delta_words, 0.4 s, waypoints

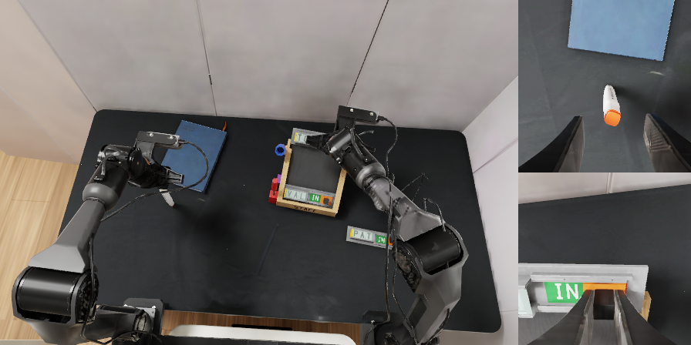R 214 838 463, 16 86 49, 97 -5 -23, 13. L -247 828 358, 3 97 25, 99 0 -12, 43. Camera 1012, 1 91 41, 100 -1 0

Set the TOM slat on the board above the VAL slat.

R right 5 down 16 near 6 ccw 2 tipleft 2 close 13 L left 1 tipaway 0 open 1
